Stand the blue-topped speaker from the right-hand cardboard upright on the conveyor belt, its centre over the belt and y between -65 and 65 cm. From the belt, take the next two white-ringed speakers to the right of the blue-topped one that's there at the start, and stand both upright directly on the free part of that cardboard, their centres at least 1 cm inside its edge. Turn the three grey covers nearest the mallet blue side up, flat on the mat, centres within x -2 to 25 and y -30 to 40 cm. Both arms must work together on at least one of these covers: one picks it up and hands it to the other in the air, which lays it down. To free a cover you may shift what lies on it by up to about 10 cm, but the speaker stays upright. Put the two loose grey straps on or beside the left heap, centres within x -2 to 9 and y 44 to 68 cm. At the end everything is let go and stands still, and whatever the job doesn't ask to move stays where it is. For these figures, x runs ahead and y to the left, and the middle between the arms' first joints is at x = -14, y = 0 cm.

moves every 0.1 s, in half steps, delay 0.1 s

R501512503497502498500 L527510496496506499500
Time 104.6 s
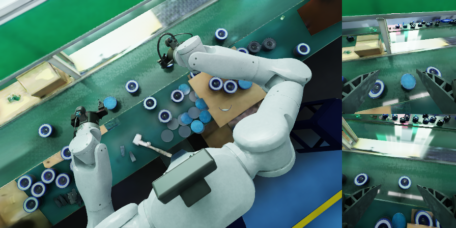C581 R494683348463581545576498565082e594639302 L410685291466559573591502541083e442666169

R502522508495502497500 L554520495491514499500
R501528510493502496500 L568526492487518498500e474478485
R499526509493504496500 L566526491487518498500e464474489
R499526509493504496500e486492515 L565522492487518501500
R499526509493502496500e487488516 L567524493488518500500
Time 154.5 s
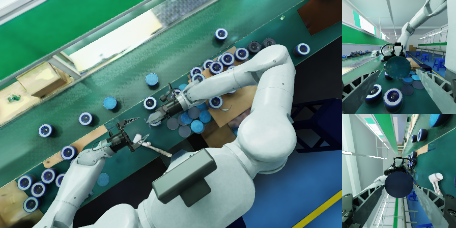C581 R474688270416500445501600500065e583634310 L471689269583500555555500417082e412636176

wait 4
L507498504
L512496508
L515494510
L513496509
L512496508
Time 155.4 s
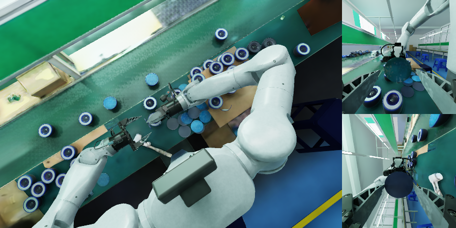C581 R474688270416501445501600500065e583634310 L473689270583501555555500417082e412637176

L512494508
L507496507
L504496505500500500476
L502498504500500500476
L502498501500500500486
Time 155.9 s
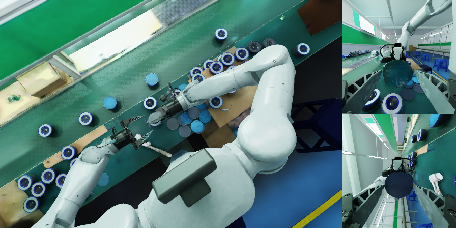C581 R474688270416501445501600500065e583634310 L475688272583501555555500417069e412638177

L502498501500500500494
L502498501500500500494
L502498501501502498494
R502500501500500500514 L502498501501502498504
R502500501500500500514
R517502511508496495507 L482500488496500509500
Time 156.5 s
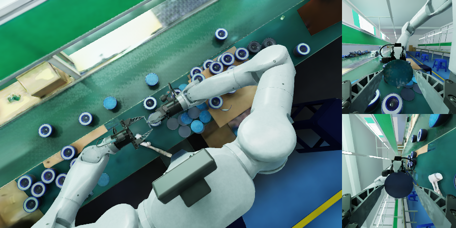C581 R474688270416501445501600500072e583633310 L475688272584500555555499416065e412637177

R535502520515494488500 L462502475493502517500
R537506527524494482500 L451508473488502526500
R535510520528492480500 L455512478485504531500
R529514514529490478500 L458514480485504533500
R528518511529490478500 L457520481485504533500
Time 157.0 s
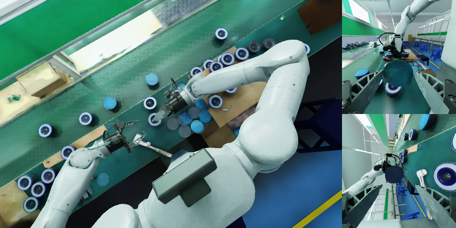C581 R481691273422522442514597518076e589626310 L467691266583522551552502415065e410629172

R526518508529490478500 L459522483486504532500
R526520505527490477500 L460524484486506532500
R525520502529490478500 L462526485486506532500
R525522502529490478500 L463526488486504532500
R525522502526490479500 L464526486485504531500
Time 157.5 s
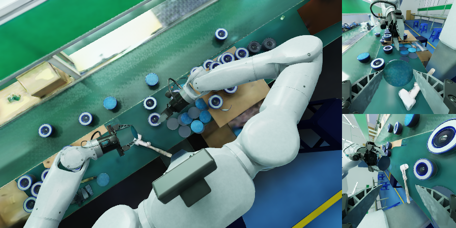C581 R488698274436553445531584544076e593620309 L458698262574552543547505412065e410623169

R523522501526488479500 L465526484485504531500
R522522500527488477500 L464526486486504532500
R521522497529490478500 L464526486485506531500
R519524496528488480500e488504507 L467524485485506531500
R520524494526488479500e479508510 L467524488486504532500
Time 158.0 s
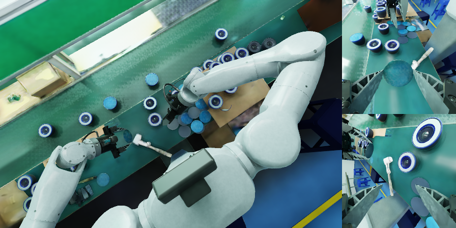C581 R495706275454578457542562567076e592617310 L448706257556577530542505409065e409621169

R519526493524488478500 L468526486485504531500
R517526492524488478500 L469528485483506530500
R513528494527488477500 L473530487485506531500
R512528493527486477500 L474530488485506531500
R510530492526486479500 L478534486484506528500
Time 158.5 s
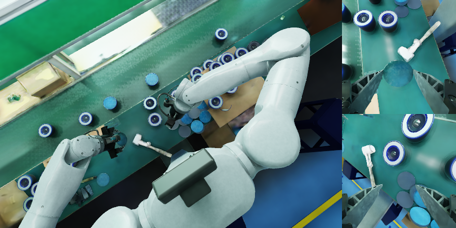C581 R500713276476594475546533583076e582619314 L439714254531594517537504407065e408623173

R507532493526486479500 L480536487484506528500
R505532492524486478500 L484538487484504528500
R501530491523488479500 L493536493486504525500e500536536
R500522493516492487500e444526502 L499528494489504517500e503530528
R499520490507494493500e471524497 L505524496493502507500
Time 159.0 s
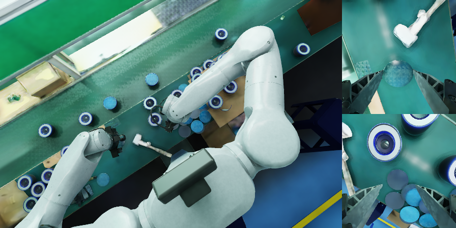C581 R502721276496600497541505591076e565623318 L433722251506600504532502405065e407628180

R502522494 L501522498495500504500
R499520497501498498500 L501522496495500504500
R501518498 L501520496
R501516498501500498500 L502518494496500502500
R502514497 L499516494
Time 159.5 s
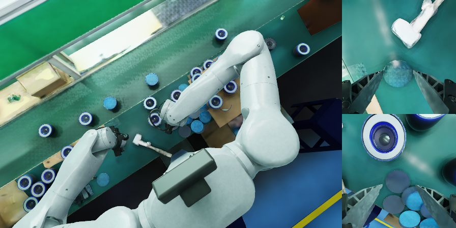C581 R502726275499600499539501592076e560627318 L433727251501600502531501405065e408632184

R501512498502498497500 L501514496496500502500
R503512499 L499514494
R501508498 L502508494497500501514
R503504499 L501504496497500501512
L501502496497500501508
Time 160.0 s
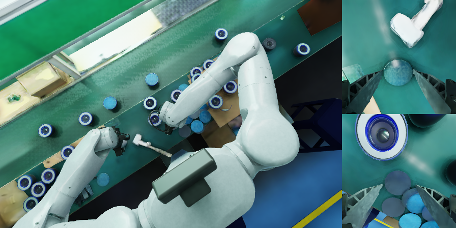C581 R502727275500600500539500592076e559629318 L433729251500600501531501405072e408633185

hold
hold
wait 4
R498508499500496500500
R497516498500492500500
R498514496
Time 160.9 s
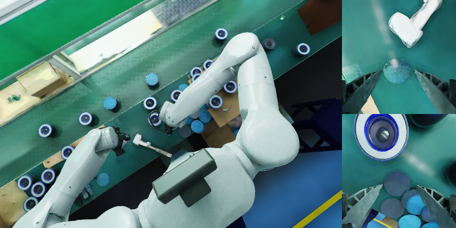C581 R501729275500600501537500593076e558629317 L433729251500600500531500405076e408633186

R499508497
R499504497500500500482
R501502498500500500482
R501500498500500500490
R500500500500500500493
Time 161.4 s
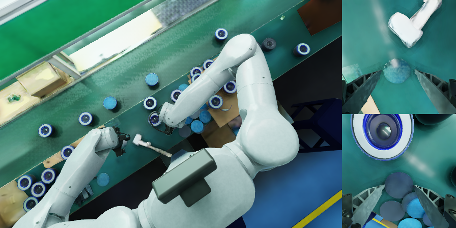C581 R501730275500600500535500594065e557630317 L433729251500600500531500405076e408633185

R500500500500500500493
R500500500500500500493
R495498497
R489496495
R489470495 L500470500500500500507
R488446497 L500442500500500500507
R488460500 L498456506
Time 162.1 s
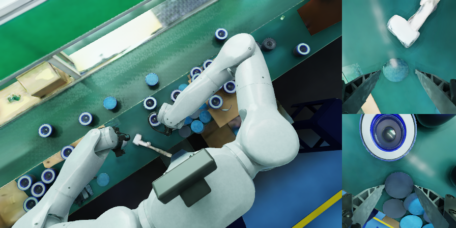C581 R500727274501600500536500593065e556629317 L434726250500600498531499405080e408632185

R494486506 L497484505
R501498503
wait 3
R499484502489506510490 L502480501507498486500
R498470499476510518490 L503464502513496473500
R497462508473514523490 L501458506517492470500
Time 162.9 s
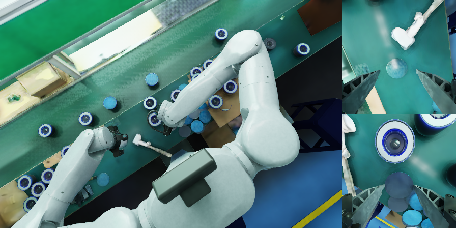C581 R499721272494599491537510592065e563625318 L435718251510599504532500405082e407628180

R495462508473514523490 L512462508517492470500
R492464509473514523490 L519466508515494469500
R487466508473514523490 L522468510515494469500
R486468510474514521490 L521472511514494471500
R485470509474514521490 L524474511514494471500
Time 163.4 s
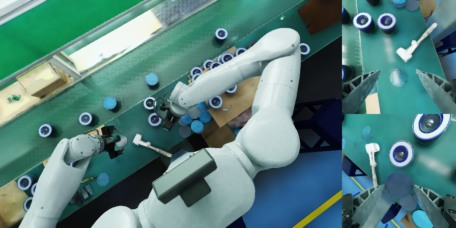C581 R495711272471591469541541582065e582621314 L442709254538590519537504407082e409622171

R483470508471514522490 L526474512515494469500
R483470508471514522490 L524474511515494469500
R483472511474514521490 L524476511514494471500
R483474508474512521490 L525476509513494470500
R481474507471512522490 L527474510514494468500
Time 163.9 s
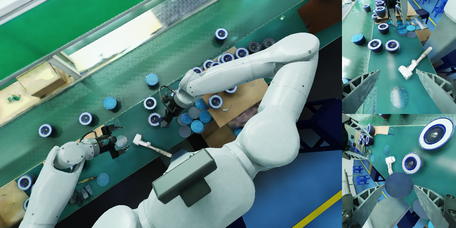C581 R491703273452574453538566565065e591620310 L449702257559574532542505409082e410620167

R481474507471514522490 L526476512515494469500
R481474507472514520490 L527478510515494469500
R481474504472512520490 L529478510514496468500
R479474503471512522490 L531480511514496468500
R478476500471512522490e500526493 L533480512514496468500
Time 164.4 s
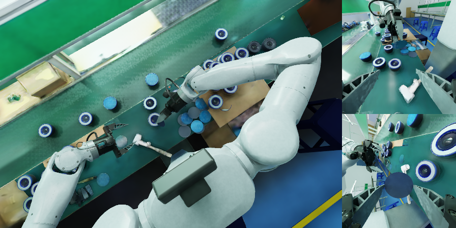C581 R484694274432546443526588539065e593623308 L457693261577546545548506412082e410622167

R476478496471512522490 L535482513514494468500
R476480494471512522490 L535484516514496468500
R474486488471510522490 L537490517514496468500
R469490485471510522490 L537494520514496468500
R470498480472510520490 L537498520512496467500
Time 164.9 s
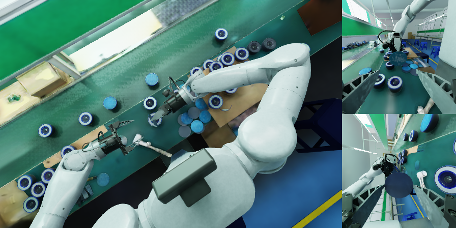C581 R477689273419515443509599514065e590630308 L466688266583516553553503415082e411629171

R475502479475508517490 L532502516511496472500
R480504482481506514490 L526506512508498481500e516546513
R490502489491502506490 L521506509504500491500e511532505
R496500495 L516502513
L515502510
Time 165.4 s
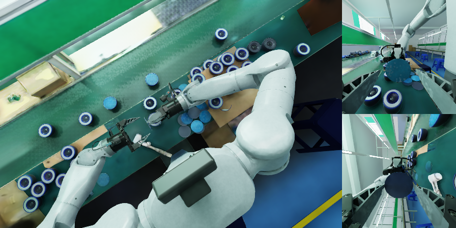C581 R474689270416501445500600501065e585637308 L472688269584500555555500416082e413638174

L512500508
L512500508
L512500508
L513498506
L509500504
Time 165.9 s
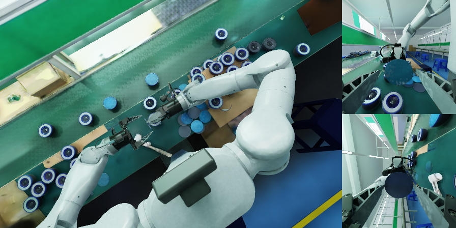C581 R474689270416501445500600501065e585637308 L474689271584500555555500416082e413639175

L506500502500500500476
L503500502500500500476
L502500501500500500486
L502500501500500500494
L502500501500500500494
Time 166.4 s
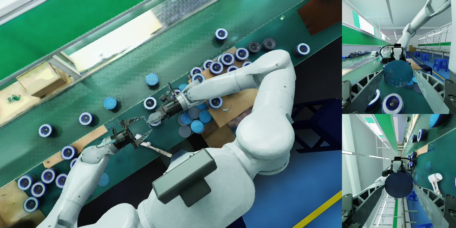C581 R474689270416501445500600501065e586637308 L475688272584500555555500416066e413640175

L502500501500500500494
R502500501500500500514 L502500501500500500504
R502500501500500500513
R521502511502504489508 L483500486496502509500
R540502524503508481500 L464502474491504518500
R548510525507512471500 L453506469490504527500
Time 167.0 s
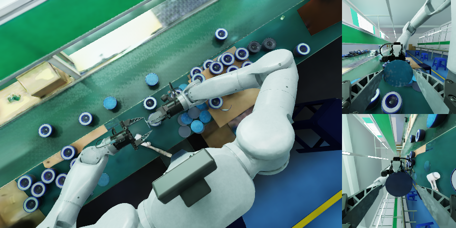C581 R476689271416505446505600501077e588634307 L474689270584505554554500416065e413638174

R546516513509514465500 L459512471488506533500
R546516504507516464500 L465516470487506535500
R546518499507516464500 L466516471488504533500
R544520495507516464500 L469520468486504532500
R540520493506516466500 L470524469486506532500
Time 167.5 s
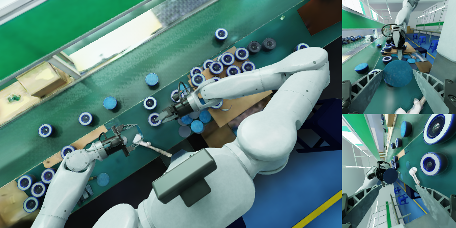C581 R488695272417539460540591505077e602623301 L464695261580537546548504412065e411625168

R540520490506514466500 L472524470488506533500
R541522489507514464500 L475524469488506533500
R539520487509514465500 L475524469487506535500
R539520487506514466500 L476524470487506535500
R539520487506514466500 L476524470486506532500
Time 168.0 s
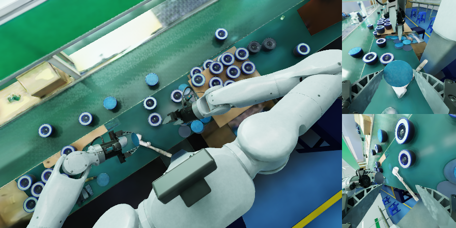C581 R497701270428564472566575504077e608618297 L459702253569563536542506409065e411619164

R538522486507514464500 L478524469487506530500
R527520499506514466500 L478524469486506532500
R517520514506512466500 L478524469486506532500
R509522515507512467500 L479524470486508532500
R506522506507512467500 L479526467486508532500
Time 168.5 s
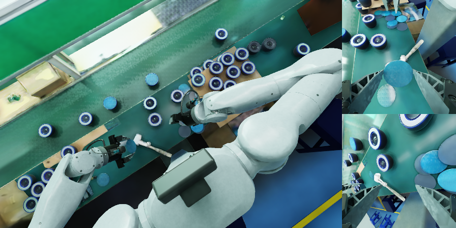C581 R506709272454588487589546497077e604620300 L451710244545586522534506406065e411617163

R513526484506512466500 L482528469487508530500
R518528473506510468500 L484530470487506530500
R532530459505508470500e446554520 L487532472486506532500
R540530457504508472500e456550509 L491532473486506529500
R527520463499506483500 L501520484490506515500
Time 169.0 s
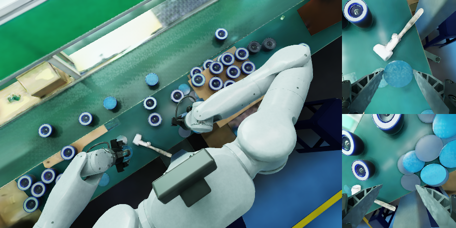C581 R514716268481598498598518487077e591630307 L445718237518598509528504404065e411621166

R514526478500506481500 L502524487490506515500
R517534489505508474500 L493534488489504524500
R507526490503504481500 L503526492492504516500
R498522492501502491500 L508522495496504507500
R498522499 L499520497497502505500
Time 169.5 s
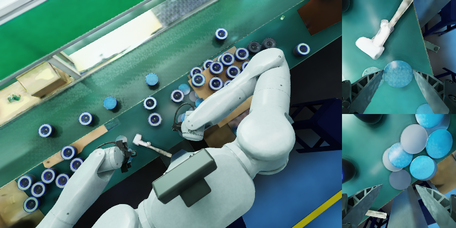C581 R517721265496600500598504483077e581637309 L445723235505600502524501403065e410627171

R501522498501502496500 L499520497497500505500
R503518499 L499518497
R501516498e501516491 L502514497
R501514498499500497500e502516489 L499512497498500503500e506516499
R504514498 L499512497e506518502
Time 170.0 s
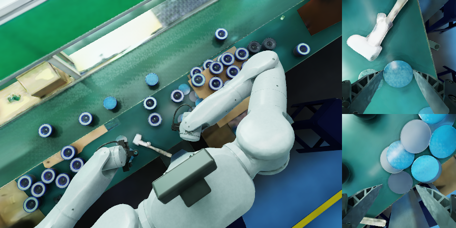C581 R517726265498600500598502482077e579640309 L444727235501600501523501403065e410630173

R501514498499502497500 L502514497497500501500
R500510500 L499510497
R498504499 L498504499499500502514
L499500497499500502512
L499500497500500500508
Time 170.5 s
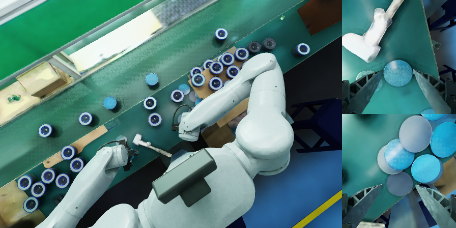C581 R517728265500600500598500481077e579642308 L444729235500600500523500403076e411633173

hold
hold
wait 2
R503508499
R504516501
R506514499
